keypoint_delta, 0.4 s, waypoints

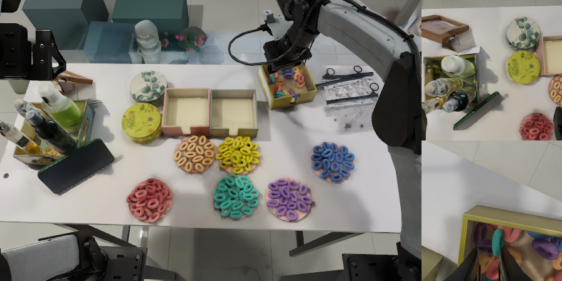R 149 615 501, -21 96 19, 91 12 39, 17. L -291 354 305, 2 87 49, 100 0 -4, 98. Camera 679, -2 90 43, 100 2 0

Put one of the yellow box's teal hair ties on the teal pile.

R499532505510503493502502488 L500500500500499500500499500
